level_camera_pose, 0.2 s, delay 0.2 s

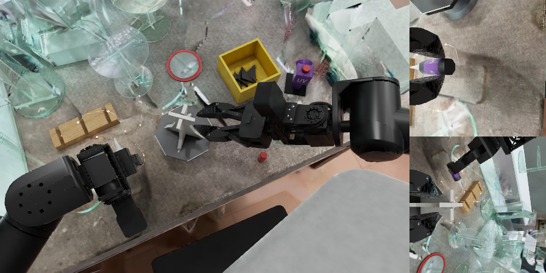R -11 659 245, -84 49 24, 27 0 96, 23. L -193 773 168, -7 97 24, -90 4 -44, 27. Camera 836, 0 95 30, 100 0 0
R497665311416549524527500596023 L452693292493597524410504456027

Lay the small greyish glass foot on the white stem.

R505661327425561525538510592090 L460674298521598502429517432000
